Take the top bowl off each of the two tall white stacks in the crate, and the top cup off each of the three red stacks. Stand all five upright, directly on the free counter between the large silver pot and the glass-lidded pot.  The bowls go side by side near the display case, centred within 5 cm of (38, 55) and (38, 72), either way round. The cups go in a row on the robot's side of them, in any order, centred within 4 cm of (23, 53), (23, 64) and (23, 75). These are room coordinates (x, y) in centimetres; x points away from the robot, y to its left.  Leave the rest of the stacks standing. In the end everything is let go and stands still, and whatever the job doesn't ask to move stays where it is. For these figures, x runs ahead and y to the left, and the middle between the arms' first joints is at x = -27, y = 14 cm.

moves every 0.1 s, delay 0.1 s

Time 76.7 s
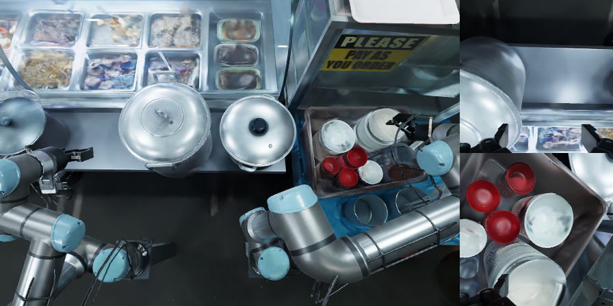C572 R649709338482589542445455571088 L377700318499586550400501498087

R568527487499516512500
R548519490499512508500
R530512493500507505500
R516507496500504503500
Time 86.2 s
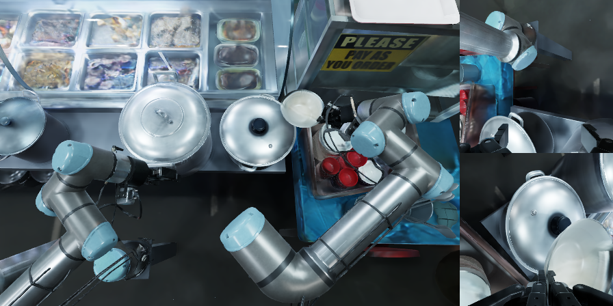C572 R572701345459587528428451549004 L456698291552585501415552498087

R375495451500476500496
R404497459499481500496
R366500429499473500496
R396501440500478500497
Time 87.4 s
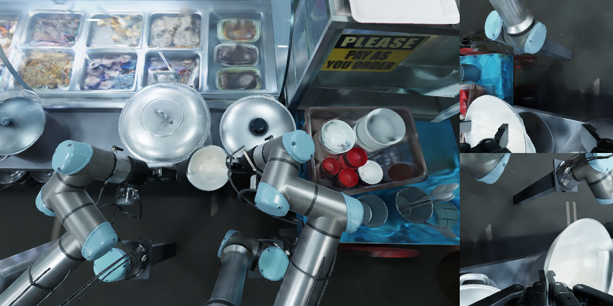C572 R500703299451587502413451504004 L456698291552585501415552498087

R481506472500493500497
R490504485500496500497
R496502492
R498501496
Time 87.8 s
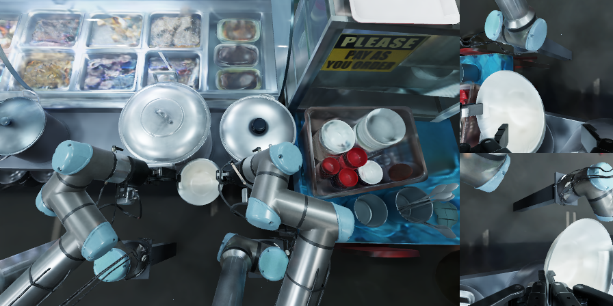C572 R496704292451587499413451499004 L456698291552585501415552498087

R499501498
hold
hold
hold
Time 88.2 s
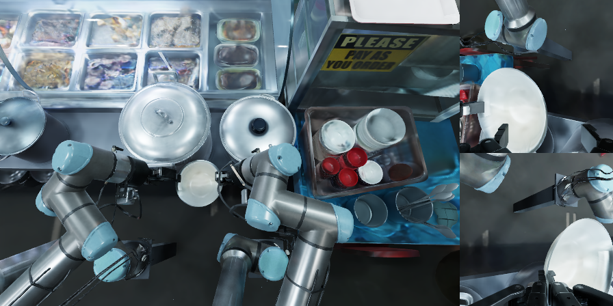C572 R495704292451587499413451498004 L456698291552585501415552498087

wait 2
L500503496501497500460
L500505492501494500460
L500506489501492499460
L502509491501494499490
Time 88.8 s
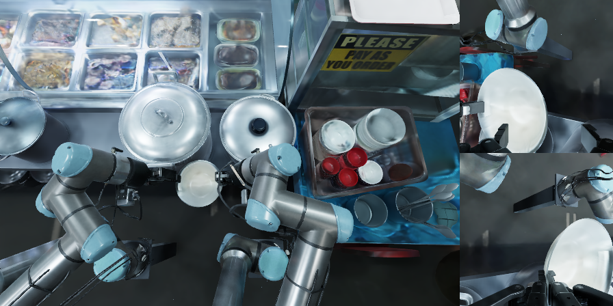C572 R495704292451587499413451498004 L456698290552585502415552497083

L504510494501496499460
L506511497500498500464
L505509499500499500479
L505509500500499500478
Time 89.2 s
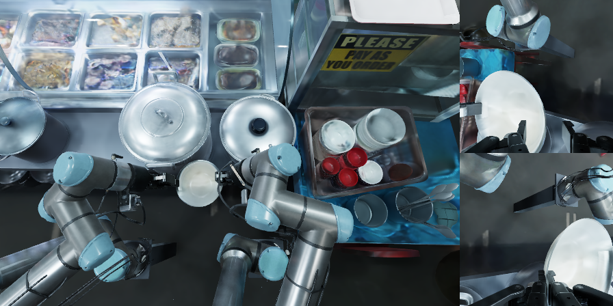C572 R495705292451587499413451498004 L457700288553585505415553494045

L505509500500499500483
L505509501500500500493
L505509501
L505508501
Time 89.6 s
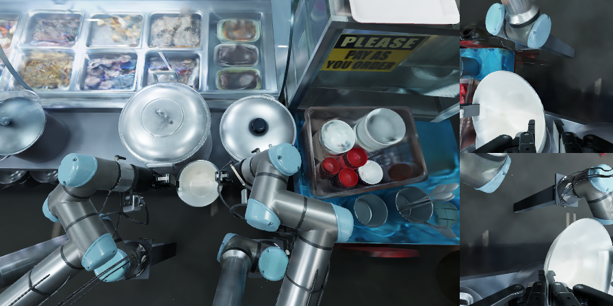C572 R495705292451587499413451498004 L458702288553585505415553493025

L505508501
L504507501
L504507500
L504506500
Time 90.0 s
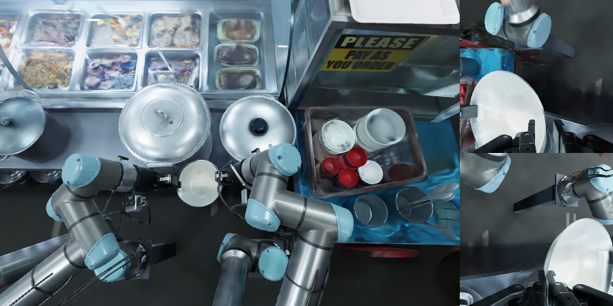C572 R495704292451587499413451498004 L459704289553585505415553493025

L503505500
L503504501
L502504501
L502504501
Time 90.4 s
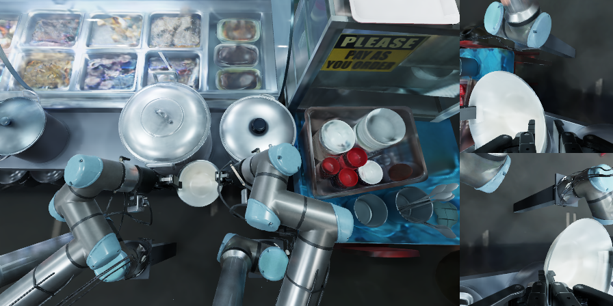C572 R495704292451587499413451498004 L460705289553585505415553493025

L502505501
L502505500
L503505500
L503504500
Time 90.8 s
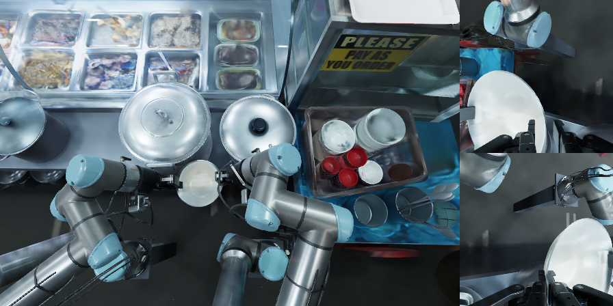C572 R495704292451587499413451498004 L460706289553585505415553493025

L503504501
L503504501
L502504501
L501503501500500500474
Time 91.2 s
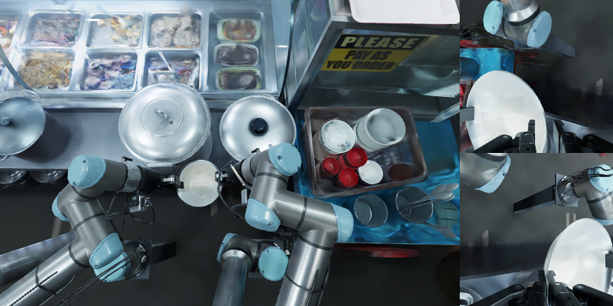C572 R495704292451587499413451498004 L461707289553585505415553493025

L501502500500500500474
L500501500500500500474
hold
L500500500500500500483
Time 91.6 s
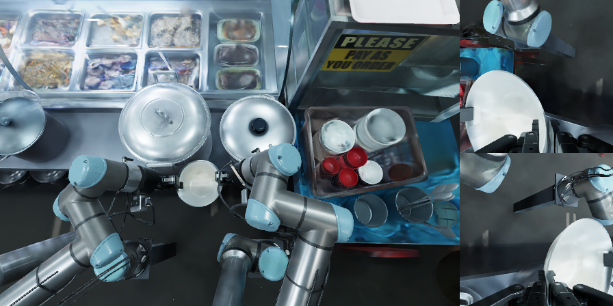C572 R496705292451587499413451498004 L461707289553585505415553493005

L501500500500500500494
L501500500500500500494
L501500500500500500494
R500499500500500500523
R500499500500500500523
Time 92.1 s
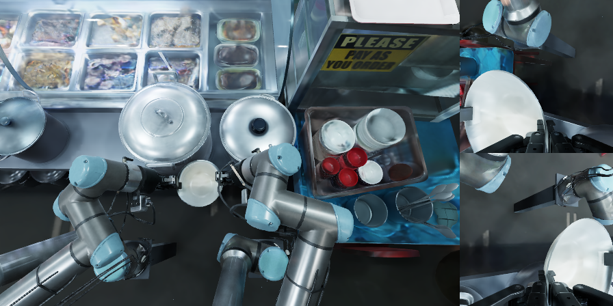C572 R496705292451587499413451498004 L461707289553585505415553493005

R500498500500500500523
R501498500500500500523
R504493500500500500512
R507489500
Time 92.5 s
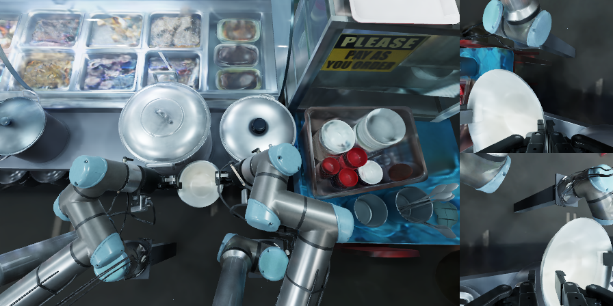C572 R496704292451587499413451498027 L461707289553585505415553493005

R509484500
R511481500
R509485500
R507490500
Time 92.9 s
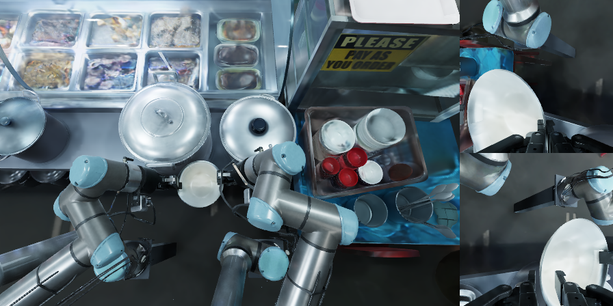C572 R498700292451587499413451498027 L461707289553585505415553493005

R504494500
R502497500
hold
hold
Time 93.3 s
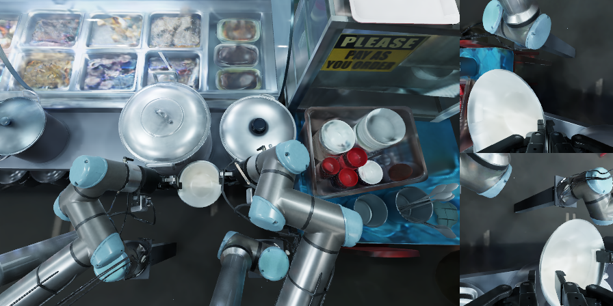C572 R498699292451587499413451498027 L461707289553585505415553493005

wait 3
L497499503500499500495
L491499511501496499495
L481498522502492498495
L468497536503488497495
L453497549505483496495
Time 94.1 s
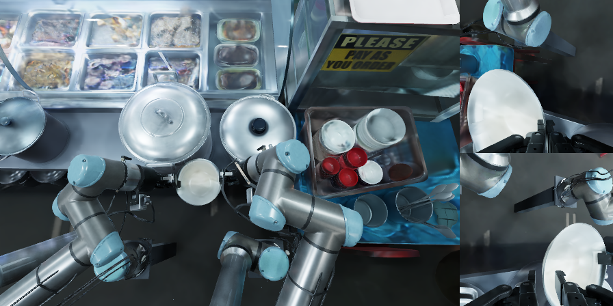C572 R499699292451587499413451498027 L459707291553585507416553491005

L436496559506479495495
L420496566508475494495
L404495568509472494495
L390495566511469495495
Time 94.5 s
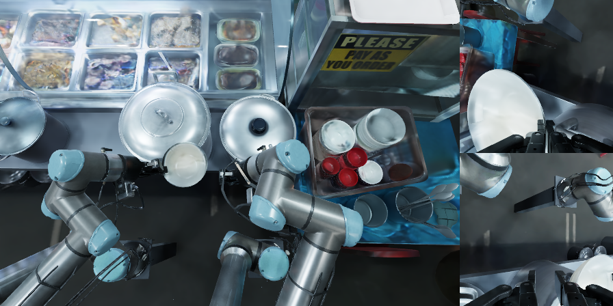C572 R499699292451587499413451498027 L446706304554582519420557480005

L411496549508476496495
L403496543509475497495
L396495536510474498495
L383495531511472499495
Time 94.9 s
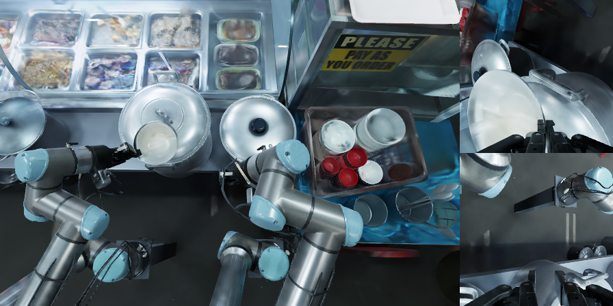C572 R499699292451587499413451498027 L422705318551578537428562468005

L375494524511470500495
L375494514511471501495
L382494505510472502495
L395495498509476502495
